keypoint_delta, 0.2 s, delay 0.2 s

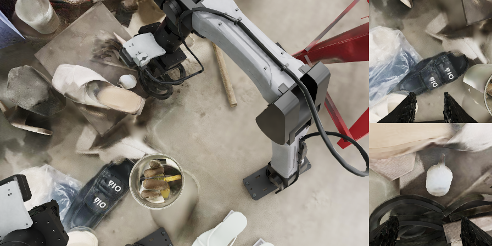R -89 582 239, -53 80 -27, -61 -14 78, 59. L -248 483 -75, -16 91 39, 92 -1 39, 28. Camera 782, 0 99 17, 100 0 0

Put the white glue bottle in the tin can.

R486503510504490481490490482 L500500500504500502496500498
